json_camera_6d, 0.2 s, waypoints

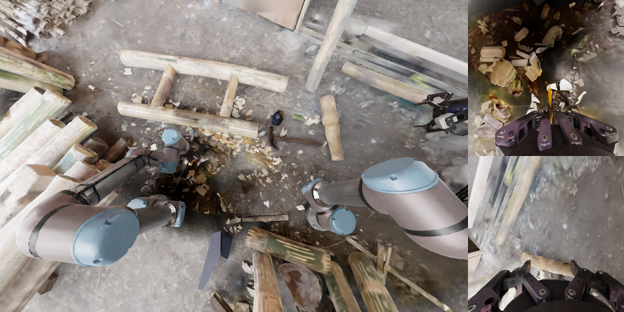R 798 -176 696, -14 -7 99, 8 99 8, 88. L -248 12 1001, 14 32 94, -80 -52 29, 7. Camera 969, -2 -25 -97
{"right": {"position": [0.798, -0.176, 0.696], "rotation": [0.988, -0.086, 0.131, 0.076, 0.994, 0.080], "gripper": 0.088}, "left": {"position": [-0.248, 0.012, 1.001], "rotation": [-0.584, 0.790, -0.187, -0.801, -0.521, 0.295], "gripper": 0.007}}

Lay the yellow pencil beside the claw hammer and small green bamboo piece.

{"right": {"position": [0.798, -0.176, 0.696], "rotation": [0.988, -0.087, 0.131, 0.077, 0.994, 0.080], "gripper": 0.088}, "left": {"position": [-0.248, 0.010, 0.989], "rotation": [-0.583, 0.790, -0.188, -0.801, -0.521, 0.295], "gripper": 0.000}}
